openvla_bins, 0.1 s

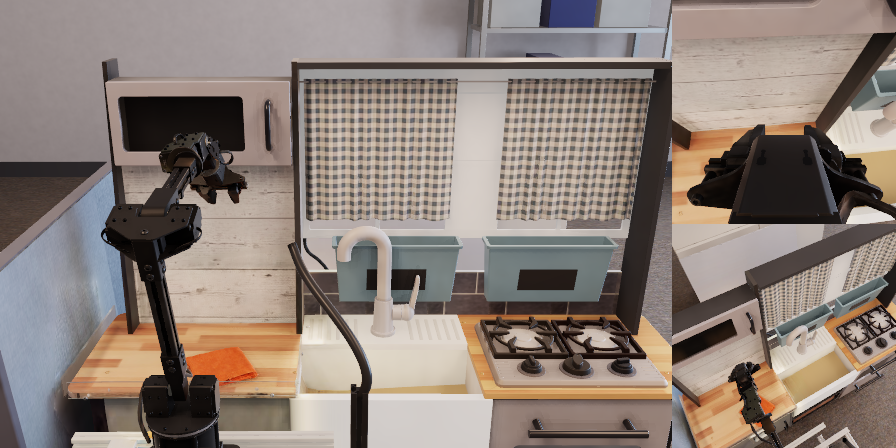R -195 -50 1157, 11 44 89, 99 -2 -12, 32. Camera 659, 0 -94 -34

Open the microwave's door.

134 118 125 141 129 128 167
